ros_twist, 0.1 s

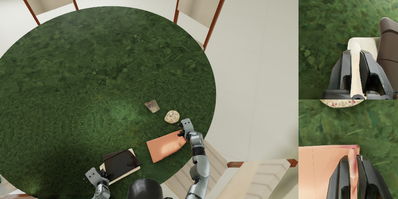R 420 -196 25, 49 26 -84, 31 -94 -11, 9. L 208 242 34, 70 23 -67, 55 -78 30, 9. Camera 36 4 1096, 49 -1 -87, 0 -100 1

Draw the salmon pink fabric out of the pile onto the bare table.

right_twist: {linear: {x: 0.000, y: 0.004, z: 0.001}, angular: {x: 0.00, y: 0.00, z: 0.00}}
right_gripper: {position: 0.000}
left_twist: {linear: {x: 0.000, y: 0.000, z: 0.000}, angular: {x: 0.00, y: 0.00, z: 0.00}}
left_gripper: {position: 0.000}
